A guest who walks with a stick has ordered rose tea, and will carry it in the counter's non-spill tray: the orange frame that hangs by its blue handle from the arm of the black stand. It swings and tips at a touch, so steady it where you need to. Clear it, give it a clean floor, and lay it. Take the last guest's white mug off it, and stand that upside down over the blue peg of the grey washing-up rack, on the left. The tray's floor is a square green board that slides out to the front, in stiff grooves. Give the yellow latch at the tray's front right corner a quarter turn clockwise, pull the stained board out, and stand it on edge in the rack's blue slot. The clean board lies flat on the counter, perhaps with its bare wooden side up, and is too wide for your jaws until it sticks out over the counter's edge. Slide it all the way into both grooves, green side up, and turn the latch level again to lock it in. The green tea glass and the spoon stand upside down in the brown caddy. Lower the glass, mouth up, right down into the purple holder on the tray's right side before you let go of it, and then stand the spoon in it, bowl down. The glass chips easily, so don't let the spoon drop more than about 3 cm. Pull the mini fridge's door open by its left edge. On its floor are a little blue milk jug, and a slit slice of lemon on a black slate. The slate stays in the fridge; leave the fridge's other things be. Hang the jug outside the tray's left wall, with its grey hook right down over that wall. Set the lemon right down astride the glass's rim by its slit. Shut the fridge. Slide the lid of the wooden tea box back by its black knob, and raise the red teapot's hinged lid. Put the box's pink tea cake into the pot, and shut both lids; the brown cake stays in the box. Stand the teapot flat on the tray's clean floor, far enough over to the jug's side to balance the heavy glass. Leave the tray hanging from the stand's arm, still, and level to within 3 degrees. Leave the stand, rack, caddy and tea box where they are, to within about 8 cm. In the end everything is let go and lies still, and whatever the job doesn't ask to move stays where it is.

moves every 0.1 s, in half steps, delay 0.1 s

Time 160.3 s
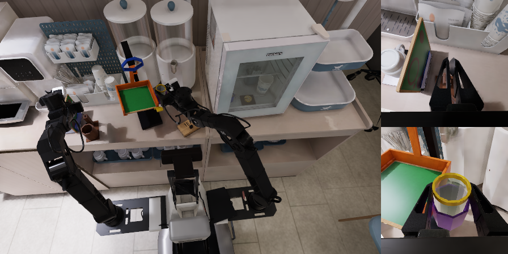C560 R463676404432511572573514567047 L365686391476553581596501528005

R500500498500500500519
hold
hold
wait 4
R520494479
R540488458497500503500
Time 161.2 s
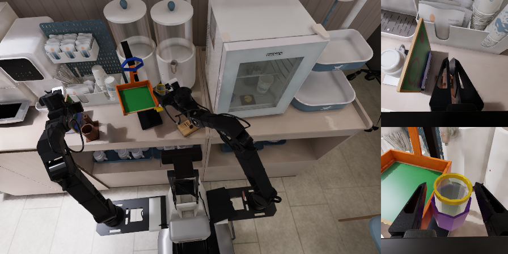C560 R464677404432511572573514567065 L365686391476553581596501529005

R549478444497502505500
R536476453494506512500 L524492486503496493496
R523488464489508515500 L549484472507492486496
R514494472487508515500 L567476462509492486496
R508496482492504510500 L548488475505496493496
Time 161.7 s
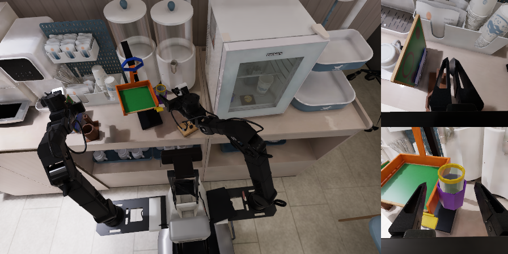C560 R472673394434509575574525562065 L370683388476552582594493532005

R508492482492504512471 L545492471504496491496
R510488481489508517471 L551496462507494484496
R511490475490510519481 L563490451509494484496
R506492482494506512500 L541492466506496492496
R506494482492504512500 L542498468506496488496
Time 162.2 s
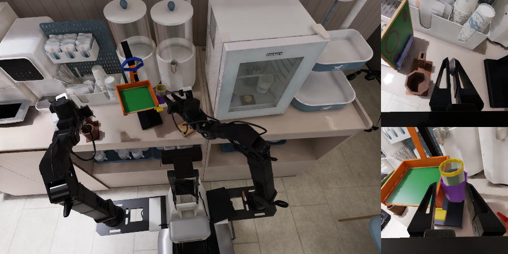C560 R474672390438508578574540554038 L382679380477549584591481536005

R512492483489508517500 L550504460508492482496
R513492476488508519500 L562502449510494479496
R507492484494504512500 L541500466508498488496
R509494484494506512500 L543504474507498486496
R514494480490508519500 L555510473508494480496
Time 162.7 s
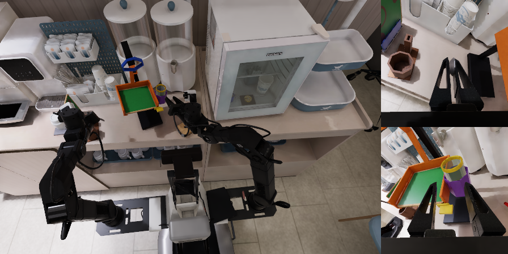C560 R477671386442508581571553546038 L392678371479546586585466539005

R515492474490508521500 L567510468508498480496
R517490476490508521500 L570506476509500477496
R517492476488508521500 L574508483511498475496
R515492478490508521500 L571510486509500477496
R515492476492508520500 L573510489507502478496
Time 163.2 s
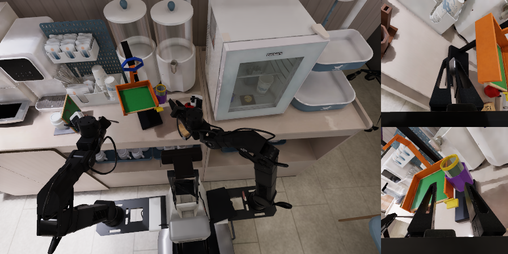C560 R481670381448506585564569534038 L407679366484542589574446539005

R517494476490508521500 L576508493507502476496
R519494477490506521500 L579508496507504478496
R519492477493506522500 L579510494507504478496
R521494477491508523500 L580510492507506476496
R519496477490508521500 L578512490505506478496
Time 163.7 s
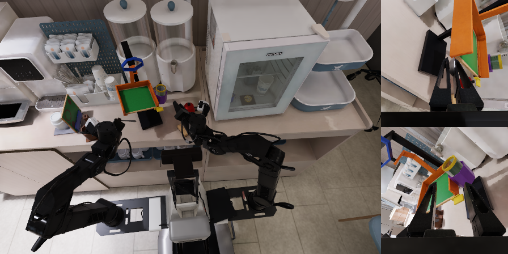C560 R485669376453504588551583523038 L425679364492537593560427534005

R521494477492508520500 L578506490505506476496
R523496476493508522500 L581506488505506476496
R522496479493506522500 L575502489507506478496
R522496479493506522500 L576500491507508478496
R526496478491508525500 L576498493507506476496
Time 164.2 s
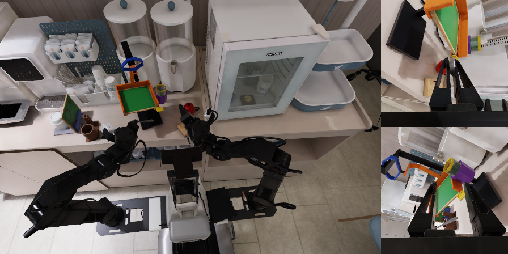C560 R491668371459503591535593513038 L443678362503531595543414526005

R522496479493508522500 L572498494507506478496
R524496478495508522500 L573492498510508479496
R526498478493506524500 L574488502511508477496
R524498478493506522500 L568488503510506479496
R524498480495506522500 L568484509512506479496
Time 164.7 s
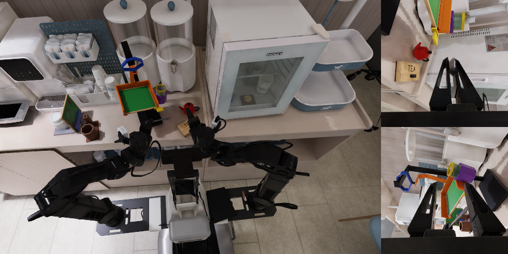C560 R497668367466501594516599504038 L459676361513521597526405518005

R524498480495506522500 L567478514514506478496
R523500483494506520500 L561480515512506481496
R516498488497504513500 L541490509508504488496
R507498494 L534492505506504490496
L531492503506504490496
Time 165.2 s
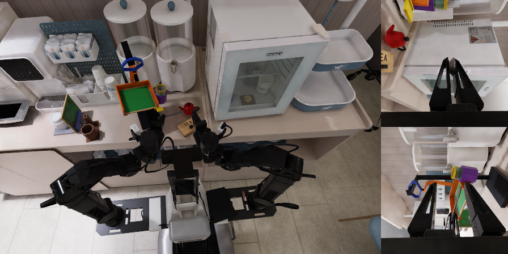C560 R502668363471501596501600500038 L472671364520510597512401508005

L532492505506504490496
L526494504506502490496
L523496503505502493496
L516500500
L515500501501502496496
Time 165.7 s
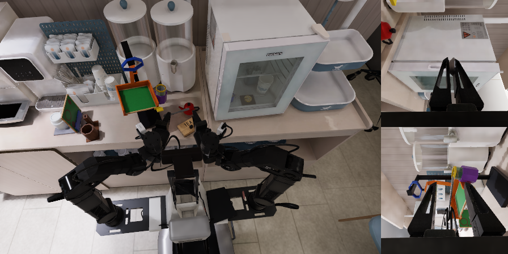C560 R502668363471500596501600500038 L478669364523504597505400503005

L515498501503500495496
L517498502503502495496
L515500501
L508500500
L508500500502500498496
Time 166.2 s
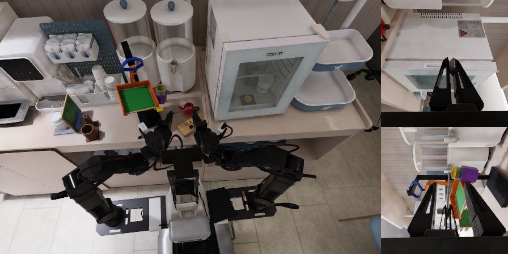C560 R502668363471500596500600500038 L480667365523501597501400501005

L506504499
L506506499
L504506499
L502506500
L502506500
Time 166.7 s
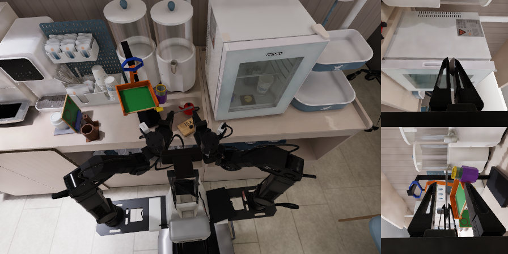C560 R502668363471500596500600500038 L481667365524500597500400500005

hold
hold
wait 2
R494498518502500498500
R488496536
R486494548501500496500
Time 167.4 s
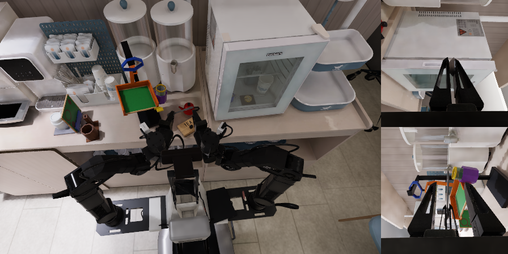C560 R502667364471500596500600500038 L481667365524500597500400500005

R485496551503500493500
R491498533501502496463
R495502515500502498463
R499502504500500500477
hold
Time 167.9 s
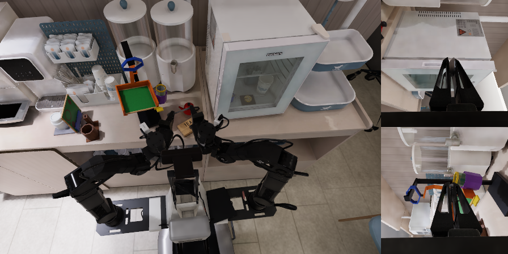C560 R499666371471500596503600501004 L481667365524500597500400500005

hold
hold
hold
hold
hold
hold
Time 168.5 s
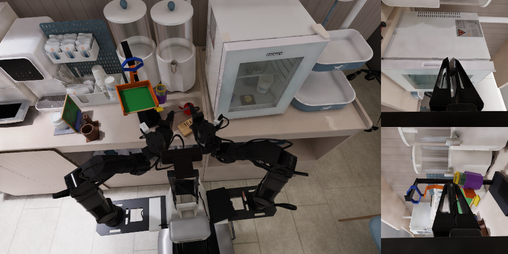C560 R499666371471500596503600501003 L481667365523499597499400499005

hold
L500500500500500500527
L500500500500500500527
L500498500500500500520
hold
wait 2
